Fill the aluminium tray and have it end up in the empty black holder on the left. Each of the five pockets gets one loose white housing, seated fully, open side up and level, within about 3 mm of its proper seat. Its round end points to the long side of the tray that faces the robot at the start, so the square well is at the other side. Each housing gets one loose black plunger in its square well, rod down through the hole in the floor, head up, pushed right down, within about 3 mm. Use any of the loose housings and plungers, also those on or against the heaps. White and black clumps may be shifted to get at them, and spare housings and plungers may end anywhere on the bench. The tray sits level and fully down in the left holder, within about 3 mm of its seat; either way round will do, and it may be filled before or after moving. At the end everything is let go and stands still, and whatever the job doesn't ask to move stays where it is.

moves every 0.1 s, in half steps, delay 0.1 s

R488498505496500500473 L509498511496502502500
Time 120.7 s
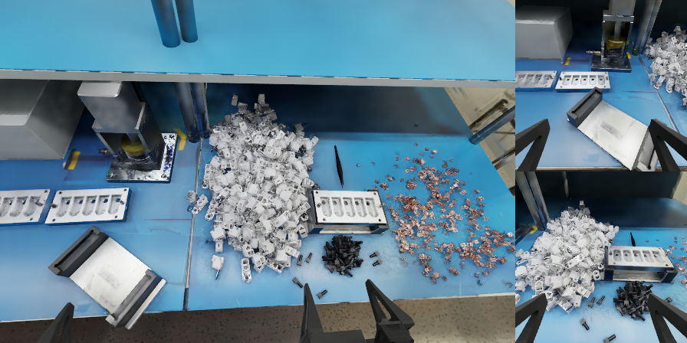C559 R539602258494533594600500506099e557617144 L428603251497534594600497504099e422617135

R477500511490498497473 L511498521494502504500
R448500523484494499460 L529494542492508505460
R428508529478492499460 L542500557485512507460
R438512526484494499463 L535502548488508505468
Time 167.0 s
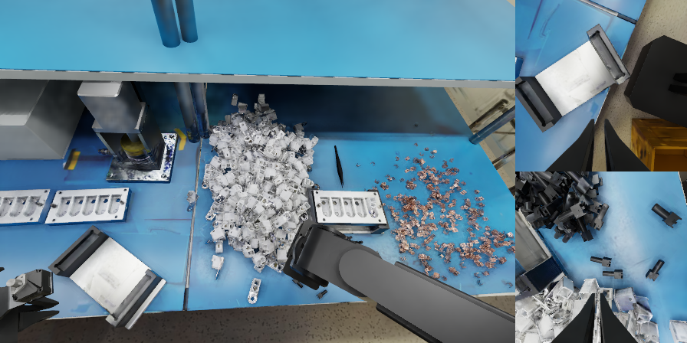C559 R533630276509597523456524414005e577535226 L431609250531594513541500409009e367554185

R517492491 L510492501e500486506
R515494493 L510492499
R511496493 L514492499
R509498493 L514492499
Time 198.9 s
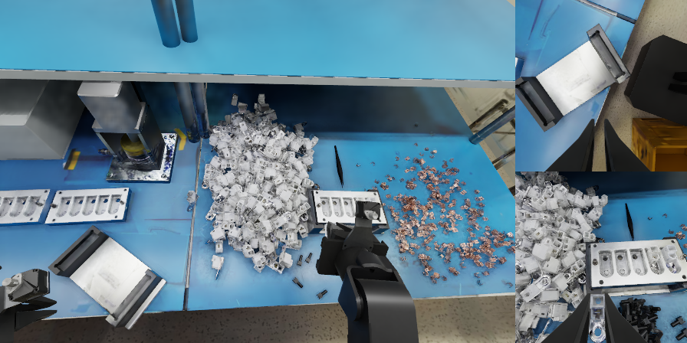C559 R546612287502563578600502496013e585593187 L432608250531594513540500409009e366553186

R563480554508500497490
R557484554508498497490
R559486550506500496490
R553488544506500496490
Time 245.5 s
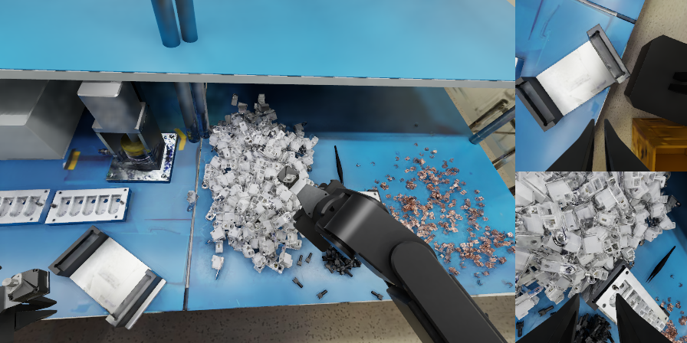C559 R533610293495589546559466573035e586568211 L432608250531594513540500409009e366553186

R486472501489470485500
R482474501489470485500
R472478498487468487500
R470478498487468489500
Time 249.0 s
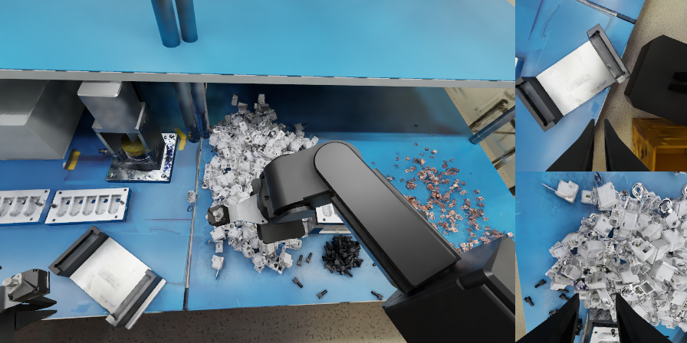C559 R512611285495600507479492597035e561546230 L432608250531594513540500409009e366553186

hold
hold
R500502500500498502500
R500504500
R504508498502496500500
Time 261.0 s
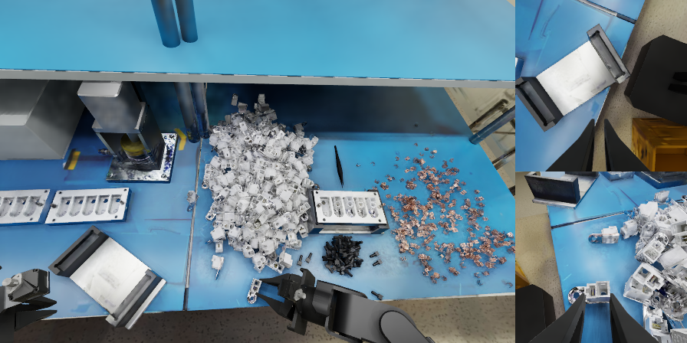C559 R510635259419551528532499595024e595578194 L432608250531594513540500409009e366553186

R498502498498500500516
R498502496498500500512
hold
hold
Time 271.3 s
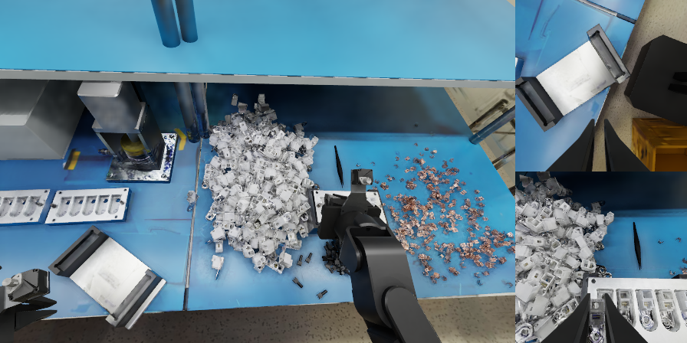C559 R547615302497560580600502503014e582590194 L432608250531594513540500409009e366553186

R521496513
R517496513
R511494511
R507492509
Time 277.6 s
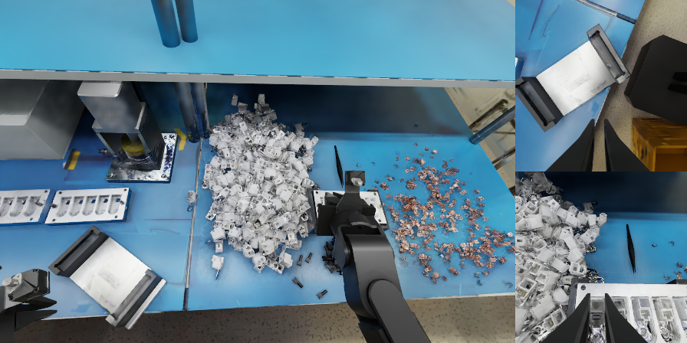C559 R549618305503557582600495500013e580590196 L432608250531594513540500409009e366553186

R502494502
R504496500
R502496500
R504498500
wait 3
R500500502
R500504502
R500510500
R500514498
R500520496
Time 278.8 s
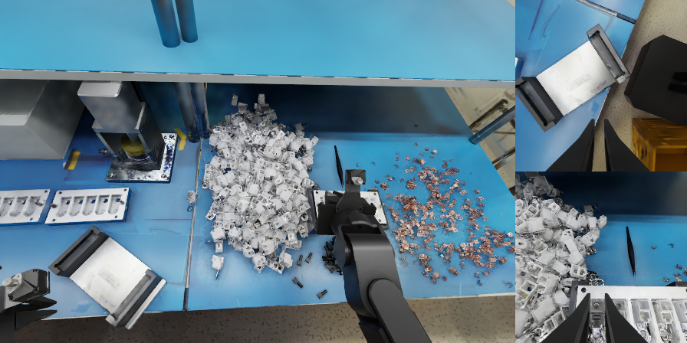C559 R548617305503556583600495500013e580590196 L432608250531594513540500409009e366553186

R500526496
R500528496
R498528496
R494526494
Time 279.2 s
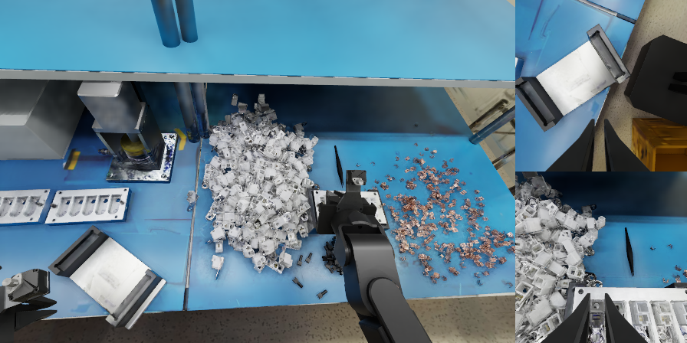C559 R549618306503556583600494500013e580590196 L432608250531594513540500409009e366553186

R494524494
R500500500500500500490
R500500500
hold
R498504498
R498506496
R498508494
R498508494
R498506494
R497506492
R497506492
R493506491
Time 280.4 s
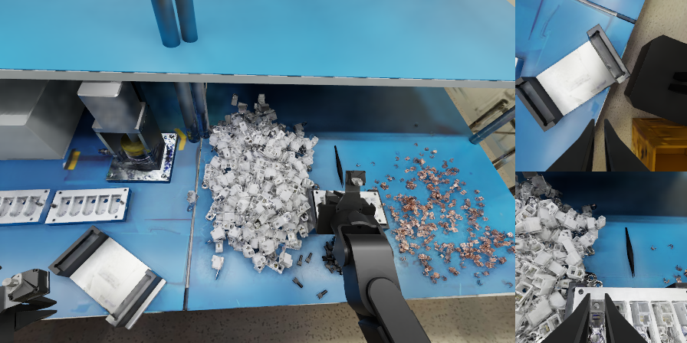C559 R549618306503555583600494500013e580590196 L432608250531594513540500409009e366553186

R491508491
R491506491
R491506491
R490506493
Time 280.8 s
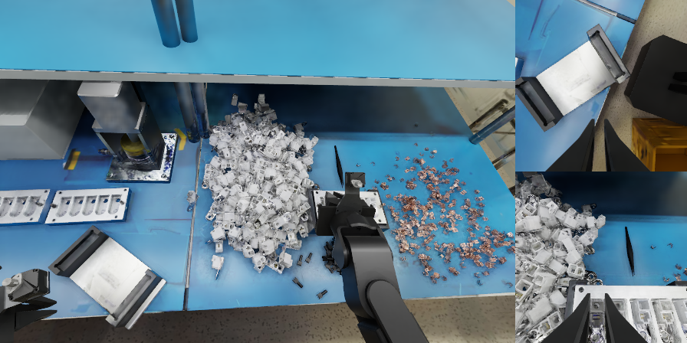C559 R549619305504555583600494500013e580591196 L432608250531594513540500409009e366553186

R490506495
R490504495
R490504495
R492504495
R492504497
R494504498
R494504498
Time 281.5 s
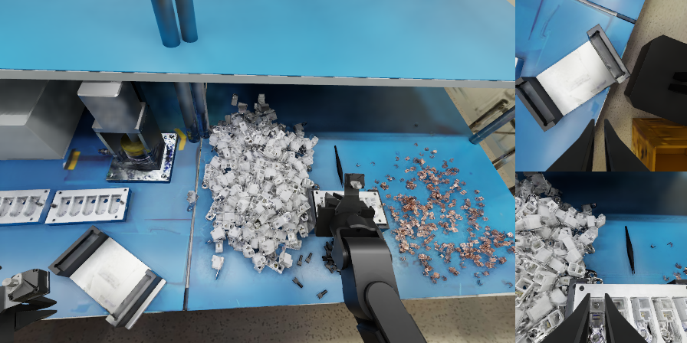C559 R549619305504555583600494499013e579591195 L432608250531594513540500409009e366553186

R498502498
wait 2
R500504500
R500506498
R500508498
R500512500
R500514500
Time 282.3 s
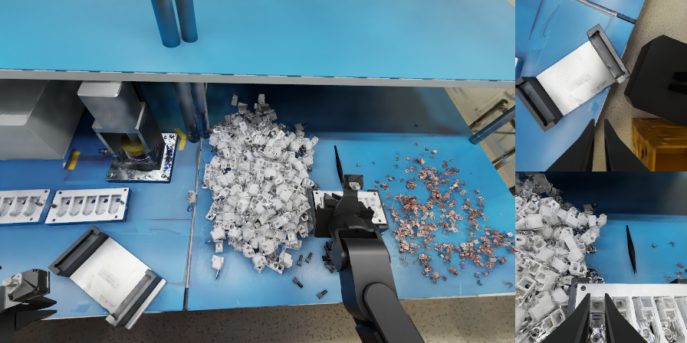C559 R548619305503555584600494500013e579591195 L432608250531594513540500409009e366553186

R500516498
R500516498
R500520498
R500520498
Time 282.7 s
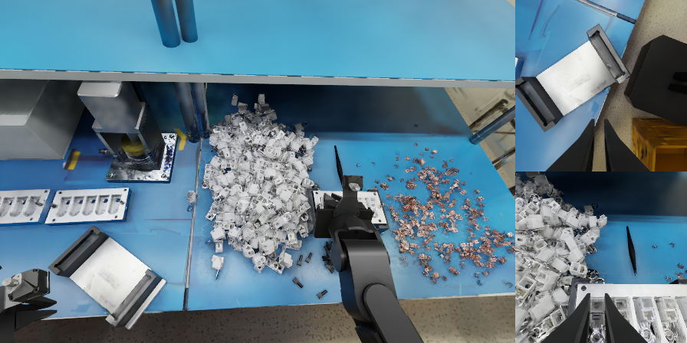C559 R548619305503554584600494500013e579591195 L432608250531594513540500409009e366553186

R500520500
R500520500
R500518498
R500516498
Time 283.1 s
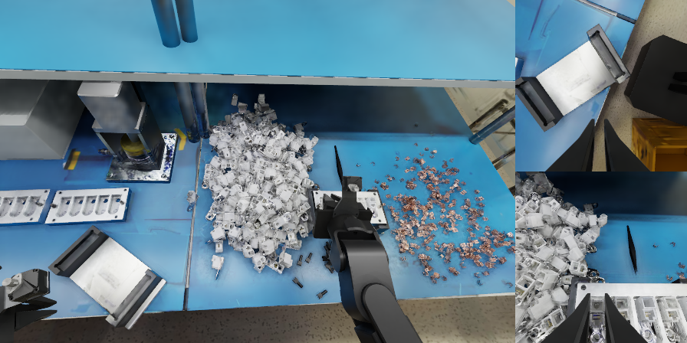C559 R548620305503554584600494500013e579592195 L432608250531594513540500409009e366553186

R500516498
R500514498
R500508498
R500508500
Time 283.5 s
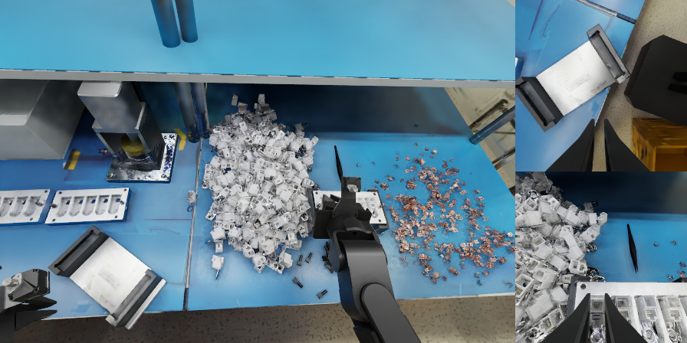C559 R548621305503554584600494500013e579592195 L432608250531594513540500409009e366553186

R502508500
R500500500
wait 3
R502500500
R506498500
R506500500
R508500501
R508498501
R508500501
R508498501500500500514
R508500501500500500507
R508500501500500500505
R512496503
R512496503
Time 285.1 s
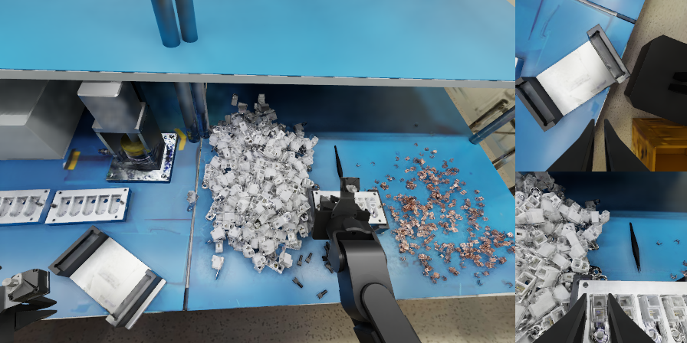C559 R547621304502555583600495501020e579592195 L432608250531594513540500409009e366553186

R508496503
R506492502
R506486504
R504480504
R504474504
R504474504
R504472504
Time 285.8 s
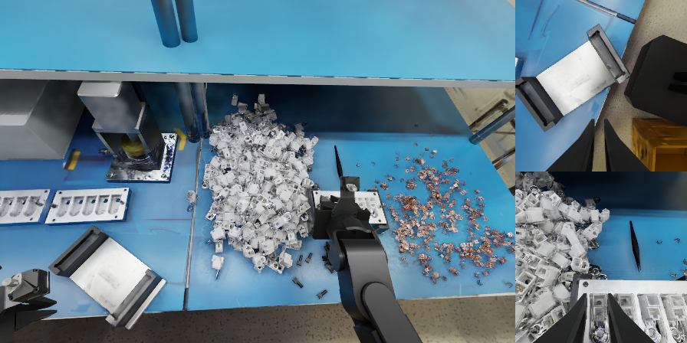C559 R548621304502557582600495501020e579592195 L432608250531594513540500409009e366553186

R504468504
R506464504506500498500
R512456499506500500500
R520450493504500502500
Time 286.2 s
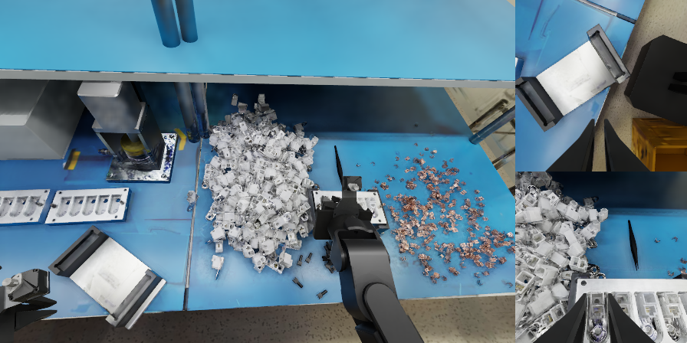C559 R548620304503557582600495500020e580591195 L432608250531594513540500409009e366553186

R531454488499504510500
R539464483493508516500
R537476480487512519500
R535478482485514521500
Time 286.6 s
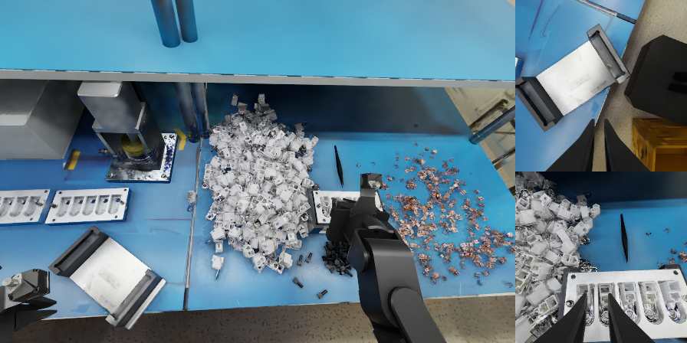C559 R554618299501566575600505495020e583590193 L432608250531594513540500409009e366553186

R531476486486516523500
R535476488487516521500
R535478488485516521500
R537478490483518519500
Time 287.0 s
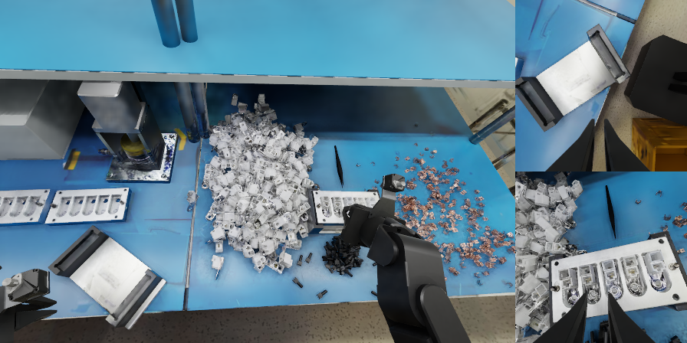C559 R559620294497578563596519481020e585590192 L432608250531594513540500409009e366553186

R539478493483520519500
R540476497485522519500
R545486493483524517500
R545492491481522515500
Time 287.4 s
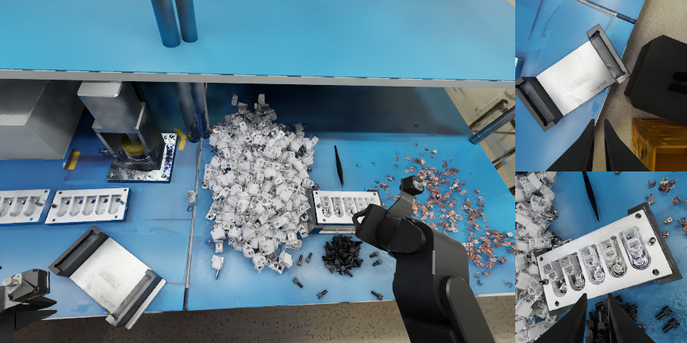C559 R564620290493586550589528464020e585588194 L432608250531594513540500409009e366553186

R543492493479522515500
R545492493479524515500
R544492495479526513500
R545496491479526513500
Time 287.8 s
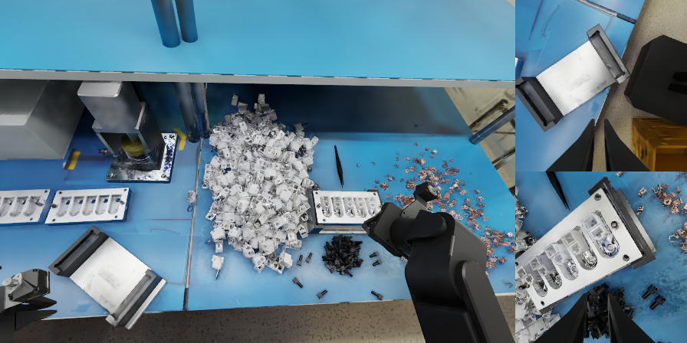C559 R569622286489593534579529446020e585586196 L432608250531594513540500409009e366553186

R545498493479524511500
R543500491477526511500e520458523
R543500491475526508500e522450528
R549502489474522500500
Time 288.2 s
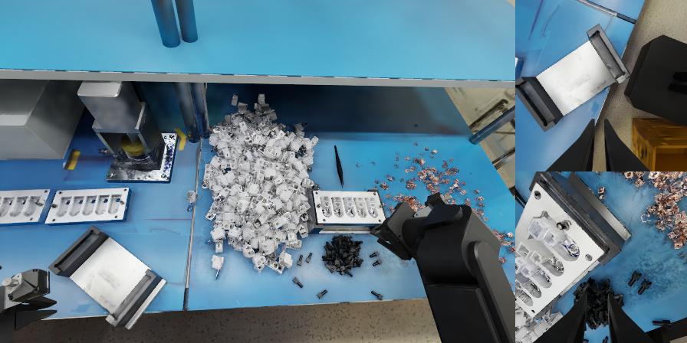C559 R574624284484596521566526430020e586581200 L432608250531594513540500409009e366553186

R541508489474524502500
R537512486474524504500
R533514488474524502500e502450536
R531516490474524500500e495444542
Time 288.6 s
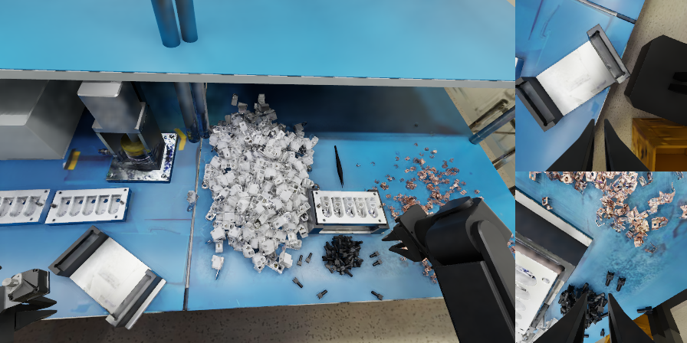C559 R579628280479598502550513414020e587573206 L432608250531594513540500409009e366553186

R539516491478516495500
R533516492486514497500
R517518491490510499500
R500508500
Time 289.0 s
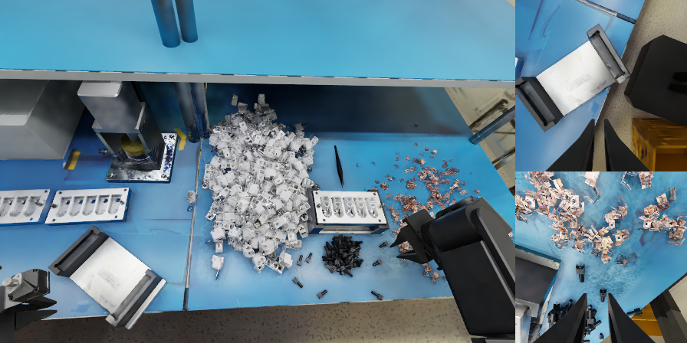C559 R587632276481598492540500408020e586567211 L432608250531594513540500409009e366553186

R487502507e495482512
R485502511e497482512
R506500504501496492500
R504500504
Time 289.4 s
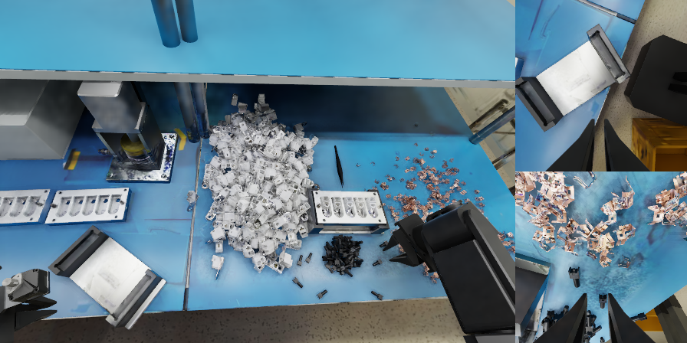C559 R584635276480597491541500409020e585567212 L432608250531594513540500409009e366553186

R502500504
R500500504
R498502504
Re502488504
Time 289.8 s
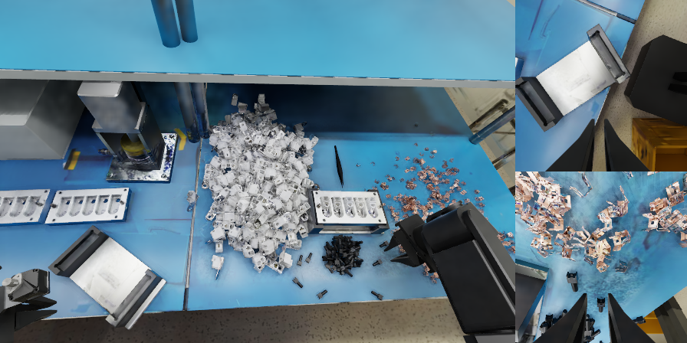C559 R585636276481598492540500409020e585566212 L432608250531594513540500409009e366553186

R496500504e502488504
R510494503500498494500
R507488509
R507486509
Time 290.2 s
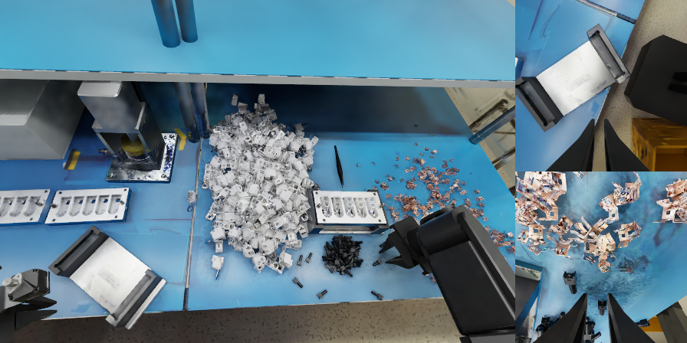C559 R583638276479597491541500409020e585566212 L432608250531594513540500409009e366553186

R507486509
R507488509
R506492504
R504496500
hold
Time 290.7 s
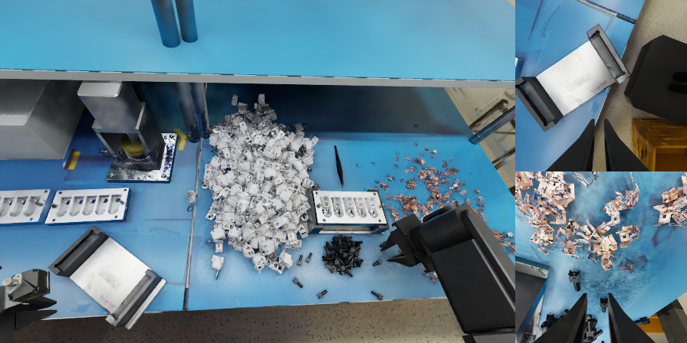C559 R584636276480598492540501408020e585565212 L432608250531594513540500409009e366553186

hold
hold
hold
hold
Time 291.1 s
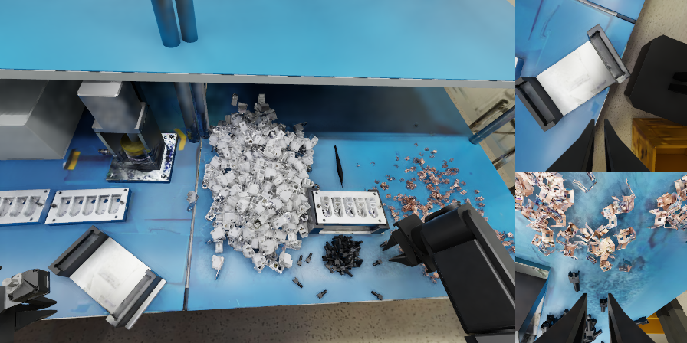C559 R584636276480598492541501409020e586565212 L432608250531594513540500409009e366553186

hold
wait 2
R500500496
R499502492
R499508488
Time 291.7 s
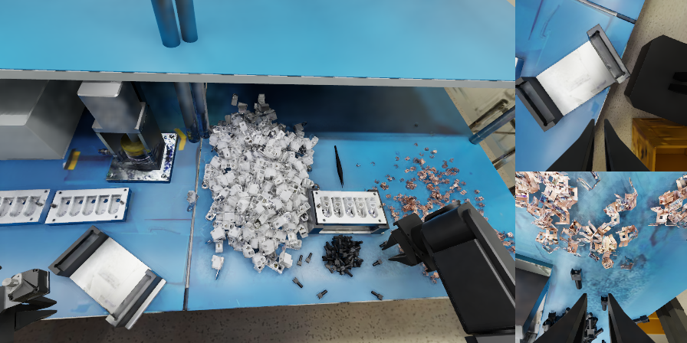C559 R584635277480598493540501409020e586565212 L432608250531594513540500409009e366553186

R497514486496500500500e506498496
R495512488e506496498
R499506490
R496502496
